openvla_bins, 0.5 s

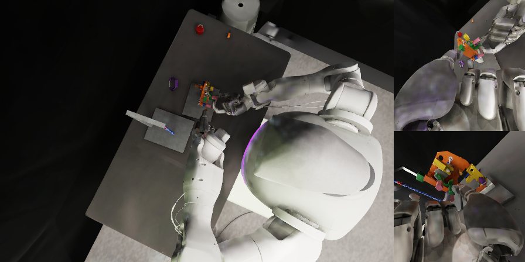R 77 -141 971, -93 -33 -16, 28 -92 26, 11, tips -47 -78 195, -45 -94 194, -29 -70 100, -9 -76 95, 8 -85 85. L 36 -73 870, 28 -87 40, -9 39 91, 23, tips -45 81 193, -43 110 193, -23 78 97, -4 79 90, 17 85 83. Camera 1089, 0 -9 -100

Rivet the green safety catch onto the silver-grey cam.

129 127 131 148 134 128 0 128 128 128 128 128 128 128 128 128 128 128 128 128 128 128 128 128 128 128 128 128 64 128 128 128 128 128 128 128 128 128 128 128 128 128 128 128
